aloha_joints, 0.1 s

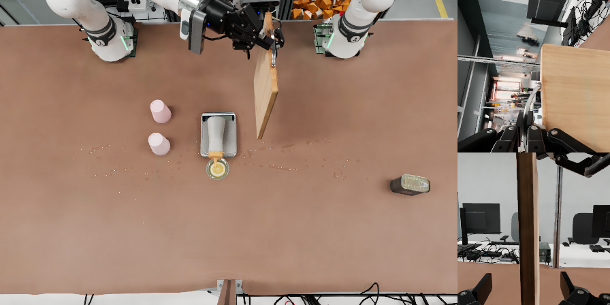R joints 80 29 9 -105 -96 93 132, 286 119 323, 100 8 -2, 8 -100 2, 82. L joints -106 46 54 -69 42 65 -19, 387 109 510, 48 86 -15, 1 -17 -98, 8. Camera 853 25 1063, -32 -2 -95, 0 100 -2
[-1.846, 0.798, 0.942, -1.198, 0.730, 1.133, -0.328, 0.09, 1.392, 0.501, 0.158, -1.826, -1.674, 1.623, 2.304, 0.97]

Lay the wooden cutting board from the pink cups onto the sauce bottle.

[-1.846, 0.798, 0.942, -1.198, 0.730, 1.133, -0.328, 0.00, 1.368, 0.478, 0.146, -1.851, -1.704, 1.665, 2.304, 0.97]
